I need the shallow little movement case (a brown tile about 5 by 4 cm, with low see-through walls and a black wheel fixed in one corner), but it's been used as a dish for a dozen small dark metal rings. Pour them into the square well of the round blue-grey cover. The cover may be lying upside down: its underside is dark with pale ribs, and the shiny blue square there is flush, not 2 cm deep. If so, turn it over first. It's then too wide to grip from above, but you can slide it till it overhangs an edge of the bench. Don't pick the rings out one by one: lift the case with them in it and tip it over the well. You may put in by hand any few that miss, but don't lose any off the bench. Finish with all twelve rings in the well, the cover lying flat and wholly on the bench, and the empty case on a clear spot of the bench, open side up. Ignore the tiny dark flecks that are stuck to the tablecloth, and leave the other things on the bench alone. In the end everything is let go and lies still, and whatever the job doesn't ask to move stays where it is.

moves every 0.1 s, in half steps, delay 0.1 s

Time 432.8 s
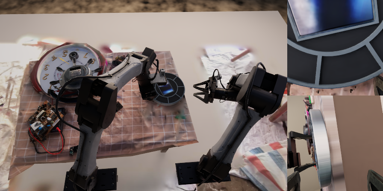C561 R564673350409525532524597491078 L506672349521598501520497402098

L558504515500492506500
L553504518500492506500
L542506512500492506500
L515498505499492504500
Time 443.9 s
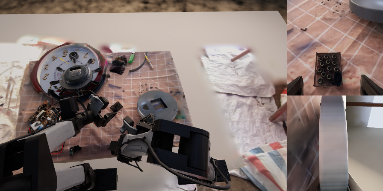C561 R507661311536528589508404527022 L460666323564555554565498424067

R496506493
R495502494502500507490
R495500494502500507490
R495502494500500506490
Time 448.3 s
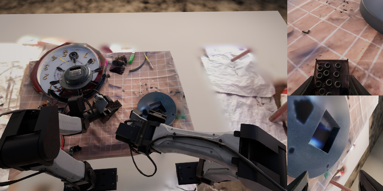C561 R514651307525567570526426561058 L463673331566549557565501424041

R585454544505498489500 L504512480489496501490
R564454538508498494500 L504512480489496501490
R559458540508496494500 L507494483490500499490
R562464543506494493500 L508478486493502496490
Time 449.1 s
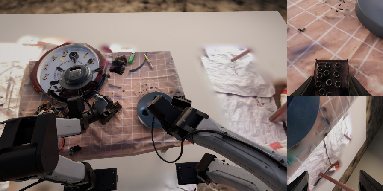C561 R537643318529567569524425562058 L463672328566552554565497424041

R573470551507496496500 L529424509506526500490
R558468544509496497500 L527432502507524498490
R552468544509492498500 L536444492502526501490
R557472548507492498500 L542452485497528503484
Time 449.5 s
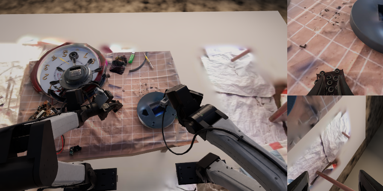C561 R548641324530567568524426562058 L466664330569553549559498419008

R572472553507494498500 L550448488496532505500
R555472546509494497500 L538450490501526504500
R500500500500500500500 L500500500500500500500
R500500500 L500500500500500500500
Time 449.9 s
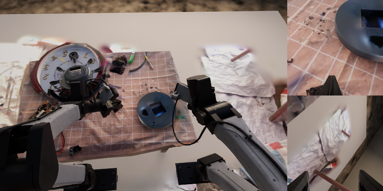C561 R558640329530568567524427563058 L472660329573557538548497412000

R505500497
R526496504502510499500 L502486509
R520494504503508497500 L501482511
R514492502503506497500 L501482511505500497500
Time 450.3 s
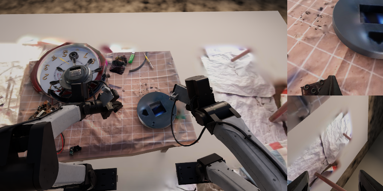C561 R556641328527569567524428565058 L471662328572558537549495413000

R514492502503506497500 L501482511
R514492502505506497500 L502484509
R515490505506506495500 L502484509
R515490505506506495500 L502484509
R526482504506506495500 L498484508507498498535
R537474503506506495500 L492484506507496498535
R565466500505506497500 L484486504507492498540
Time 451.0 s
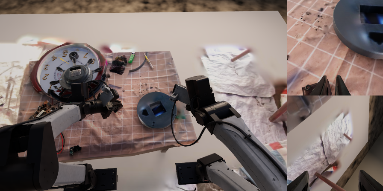C561 R556641328527570566524429566058 L471662328572558537549496413023

R582454499507506498500 L475488501507488496531
R573452501507502496500 L473488498507488496522
R570456504507498496500 L471488498509486497507
R571460506507494496500 L473486500511486497500
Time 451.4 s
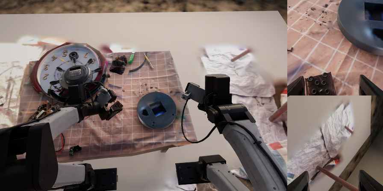C561 R569639327530571564527429565058 L468663327571558541553495415064

R580462505509496497500 L471488500512484495500
R555460510512494495500 L478486504511488497500
R544458515514490494500 L480488504511490497500
R540456518514492494500 L482486505513490498500
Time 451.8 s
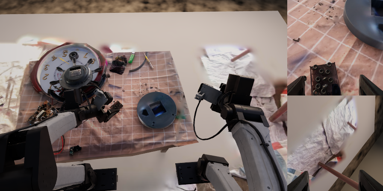C561 R580639325530573561529432567058 L464664326568557546559496419064

R549456517514496494500 L479490502511490497500
R547458516515498492500 L480488503511490497500
R540462518513496491500 L484486506511492497500
R535464517512498493500 L488484505511494497500
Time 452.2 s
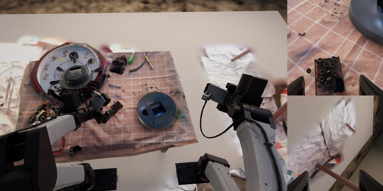C561 R585638325528572563528431567058 L462665326566556550562496422064

R531464515511498493500 L491484503511496499500
R531462515512500493500 L491484503509496498500
R531462513513500491500 L491486503509496498500
R533464514511502491500 L491486503509494497500
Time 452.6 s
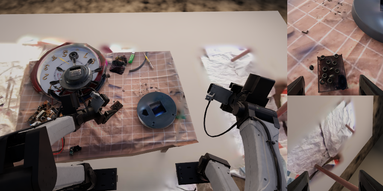C561 R588638325526572564527431567058 L460666326565556552564497423064

R531464513511502491500 L491486502509496497500
R527464514511502493500 L493486502509496498500
R523464513511504493500 L496482505509498498500
R519464512511504491500 L499484504509498498500
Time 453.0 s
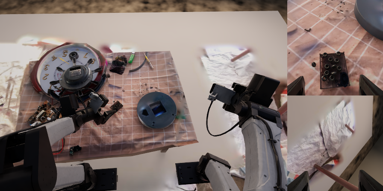C561 R590638326526572564527431567058 L459666326564555553565497424064

R517466511511504491500 L499484504507498498500
R517466511511504491500 L499484502507500498500
R518466510511504493500 L499484502507500498500
R518468510511504493500 L499484502507500498500
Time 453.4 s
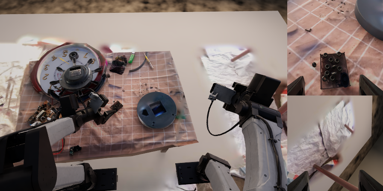C561 R590638326526572564527431567058 L459666326564555554566497424064

R518468510511504493500 L499484502507500498500
R518468510509504492500 L499484502507500498500
R520468510509504492500 L499484502507500498500
R520468510509506492500 L499484502507500498500
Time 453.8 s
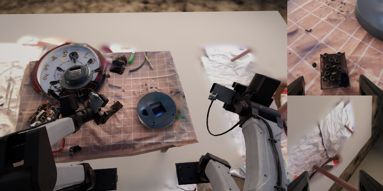C561 R590638326526572564526431567058 L459666326564555554566498425064

R518468510511506493500 L499488502
R519468508511506493500 L502492501
R519468508511506493500 L502496499
R521468508511506493500 L502496499
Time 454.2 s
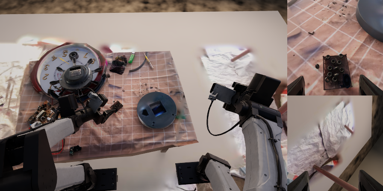C561 R590638326525572564526431567058 L459665327564554555566500425064

R519468508511506493500 L502496499
R519468508511506493500 L502496499
R519468508511506493500 L502496499
R519468508511506493500 L502496499
R519468508511506493500
R517468507509504492500
R515472506509504492500
R510482503506504495500
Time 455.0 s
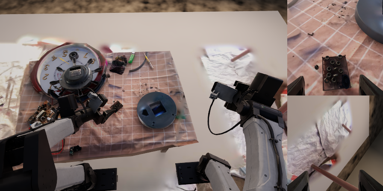C561 R591636327527570566526428565058 L459664326564553555566499425064

R508492500
R506496500
R506496500
R506496500 L504512501499496502500
R507496498 L510524503498492501500
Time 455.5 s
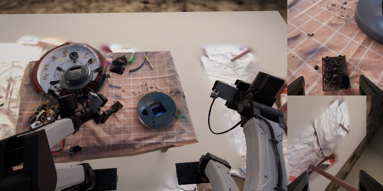C561 R592634327528569567525427564058 L459664326565553555565499424064

R507496498 L515542505495488503500
R504496499 L517556511494486505500
R504496499 L508560515494486505500
R504496499 L499556518498488506500
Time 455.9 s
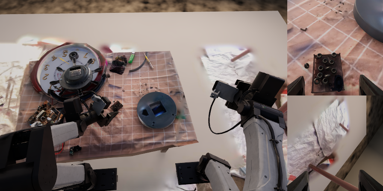C561 R592634327528569567525427564058 L462670325563554556568496427064

R504496499 L493540523505490506500
R504496499 L495538517502492507500
R504496499 L496536505496494505500
R504496499 L497536497492494506500
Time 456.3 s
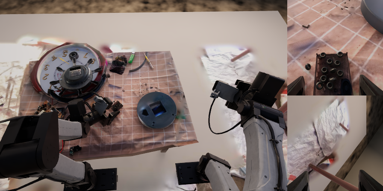C561 R592634327528569567525427564058 L462673328562551560569500428064

R504496499 L496536493488494505460
R504496499 L497536491488494507460
R502496501 L497536491486494506460
L495536488486496506460
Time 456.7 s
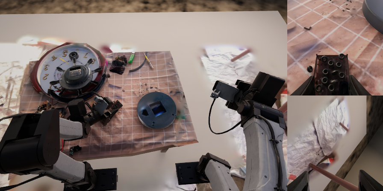C561 R592634327529569567526427564058 L462673329562549561570501428041

L495536490486496506460
L497536489486496506460
L497536489486496506490
L497536489486496506490
L497526491488496505490
L498518491489496503490
L502496494492496500490
L505474497497498497490
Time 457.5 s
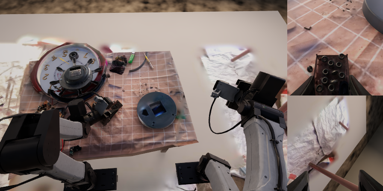C561 R593634327530568567526427563058 L462673329562550561570500429041

L516452501499508496490
L527440502501518496490
L548444500497534497490
L564450496494544500490
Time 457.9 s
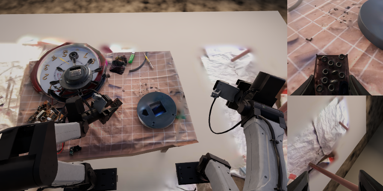C561 R593634327530568567526427563058 L464665329565547560568500426041

L579470486490552505490
L586486477487554509490
L589496474486554513490
L587506474485552514490
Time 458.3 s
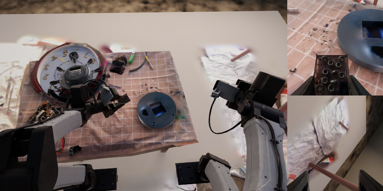C561 R593634327530568567526427563058 L475657330576549543548502412041

L585514475484550520490
L581516474484548525490
L573516478486544527490
L560520480489536530490
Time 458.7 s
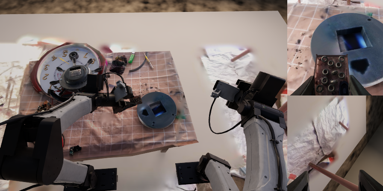C561 R593634327530568567526427563058 L490656328581555520523501403040

L543524481490528528490
L530528482490524528490
L522526488490520526490
L519524491493516525490
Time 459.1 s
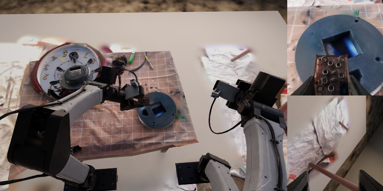C561 R593634327530568567526427563058 L498656327577563506508500400040

L517522491494514521490
L515522490494514519490
L511520493495510517490
L512518495495510515490
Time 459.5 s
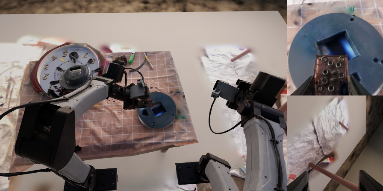C561 R593634327530568567526427563058 L502656326573568501501499400040

L512518493495510517490
L514518496495510515490
L509518497496508513490
L503518497497506512490
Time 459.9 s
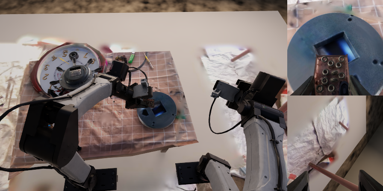C561 R593634327530568567526427563058 L504657326570571498498499400040

L501516498497504510490
L501514498497504510490
L502514499498504508490
L502514499498504508490
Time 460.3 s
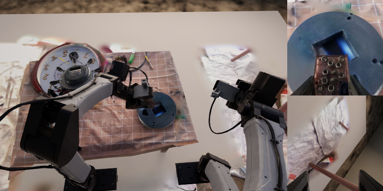C561 R593634327530568567526427563058 L504657325569572497497499400040

L502514499498504508490
L502514499498504508490
L502514499498504508490
L502514499498504508490
L502514499498504508490
L502512499498504506490
L501508498
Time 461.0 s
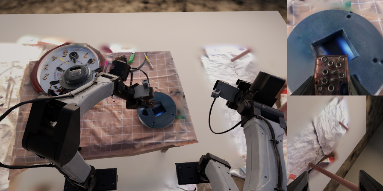C561 R593634327530568567526427563058 L504658325568574496496498400040

hold
hold
hold
hold
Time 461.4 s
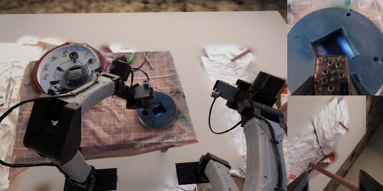C561 R593634327530568567526427563058 L504659325567574496496498400040

hold
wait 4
L502498501499502504490
L504498501500506508490
L506496502503514520490
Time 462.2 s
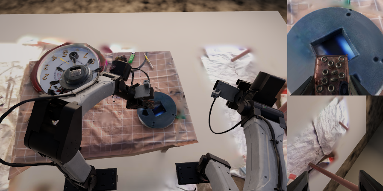C561 R593634327530568567526427563058 L504659326566575495495498400040

L504498499502520528490
L502500501504526537490
L497506497502528542490
L490510493503530547490
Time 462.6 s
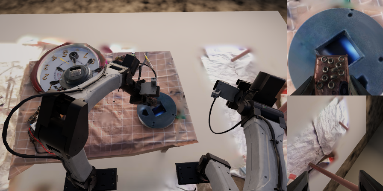C561 R593634327530568567526427563058 L508657328556582492484501401040

L486512490504530549490
L485512487506530550490
L484510489506530550490
L484508491509530548490
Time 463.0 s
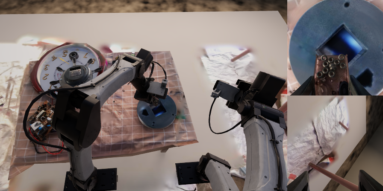C561 R593634327530568567526427563058 L510657329537593490468502405040

L481508492511528549490
L481508492513530548490
L481506492516530546490
L485506495516532544490
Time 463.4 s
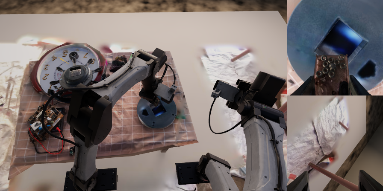C561 R593634327530568567526427563058 L512657329516599494452502412040

L484506497519532543490
L485504500521534542490
L485504500522534540490
L487504500524534538490
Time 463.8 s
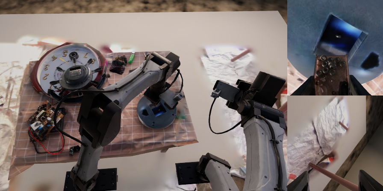C561 R593634327530568567526427563058 L513657329497600503437501422040

L489502503527534537490
L489504503529534536490
L488508505532534534490
L489506503534532533490
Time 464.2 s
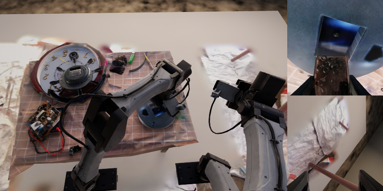C561 R593634327530568567526427563058 L515658327484597517423499436040

L492494506540532528490
L495480509543530523490
L497470512547528518490
L497466516546522514490
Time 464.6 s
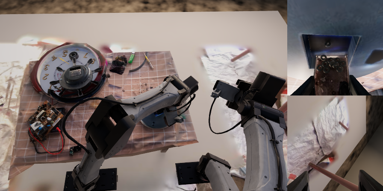C561 R593634327530568567526427563058 L515663325474591534413494451040

L495468515542518512490
L495470515540514512490
L494470513538510511490
L493470508539506509490
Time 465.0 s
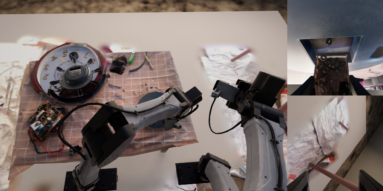C561 R593634327530568567526427563058 L516663325473582550409494460040

L493468508541504510490
L492468506541502510490
L491468508541500508490
L489466507541496508490
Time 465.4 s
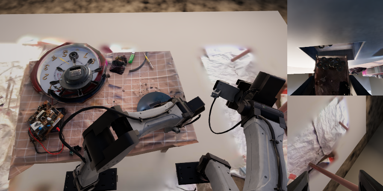C561 R593634327530568567526427563058 L517663324471573561407494464040

L488464507541494508490
L488462505541494508490
L484466504539494509490
L482472503533494510490
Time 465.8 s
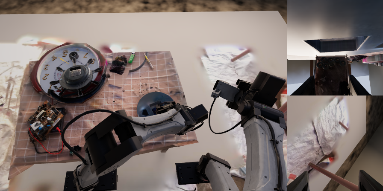C561 R593634327530568567526427563058 L518661324470562572407496464040

L482476505529494509490
L481484507521494506490
L480490504515496506490
L480496503511496505490
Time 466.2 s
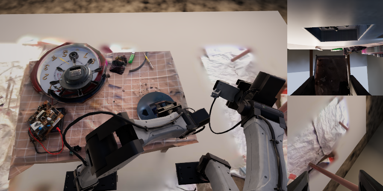C561 R593634327530568567526427563058 L518657324468553579407498464040

L480496503509496505490
L482496503509496505490
L483496501509496505490
L483496501509496505490
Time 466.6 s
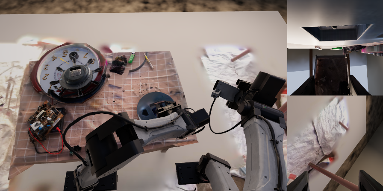C561 R593634327530568567526427563058 L518657324468552579407498463040

L483496501509496505490
L483496501509496505490
L483496501507498504490
L483498501507498504490
L483496501507498506490
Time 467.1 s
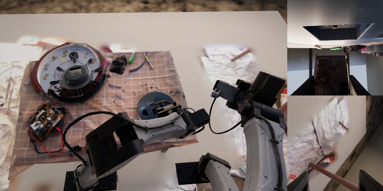C561 R593634327530568567526427563058 L518657324468552579407498463040

L485494502507498504490
L485494502507498504490
L485494502507498504490
L485494502507498506490
L483494501507498506490
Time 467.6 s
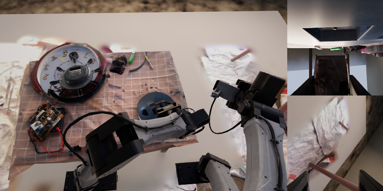C561 R593634327530568567526427563058 L518658324468552579407499463040

L483494501507498506490
L483494501507498506490
L483494501507498506490
L483494501507498506490
L487492502507498504490
L491492502506498502490
L495490503
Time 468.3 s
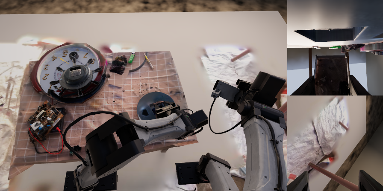C561 R593634327530568567526427563058 L516658324466550580407497463040

L498492501
L498494501
L498494501
L496490501497498497490
L494486500491496495490
L490476497478496489490
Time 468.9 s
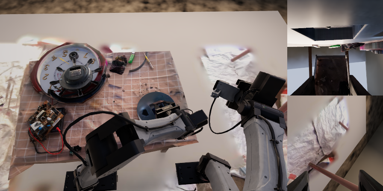C561 R593634327530568567526427563058 L516658324466549580407496463040

L491466495466494482490
L485456495457490475490
L481450492452488471490
L478460483448488472490
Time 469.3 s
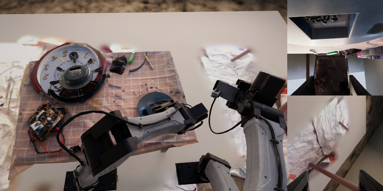C561 R593634327530568567526427563058 L515655324466561571408496460040

L474472474445488473490
L472482467443488473490
L471484462444486471490
L473482463445484469490
